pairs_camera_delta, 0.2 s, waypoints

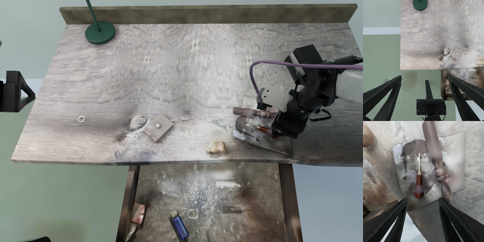R 271 9 689, -11 40 91, 49 -77 40, 56. L -333 -48 472, 6 2 100, 100 2 -6, 90. Camera 672, -5 -50 -86

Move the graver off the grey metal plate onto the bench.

R: position x=-6 y=+8 z=+8 rotation rx=-1.1 ry=-1.2 rz=-0.9 grip=-1
